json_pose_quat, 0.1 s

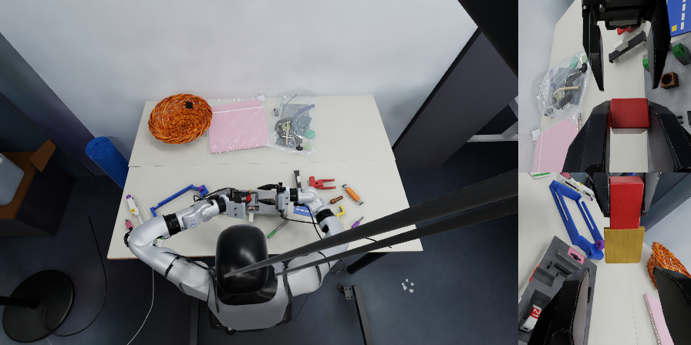R 304 -44 161, 14 98 -13, 72 -1 70, 40. L 284 -2 186, 40 -81 -43, -70 3 -71, 19. Camera -104 -33 1046, 49 -1 -87, -5 -100 -2
{"right": {"position": [0.304, -0.044, 0.161], "rotation": [0.211, -0.339, -0.670, -0.626], "gripper": 0.040}, "left": {"position": [0.284, -0.002, 0.186], "rotation": [0.054, 0.452, -0.714, 0.532], "gripper": 0.019}}

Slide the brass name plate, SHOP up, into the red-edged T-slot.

{"right": {"position": [0.288, -0.066, 0.146], "rotation": [0.231, -0.356, -0.649, -0.632]}, "left": {"position": [0.280, -0.004, 0.188], "rotation": [0.057, 0.444, -0.723, 0.526], "gripper": 0.006}}
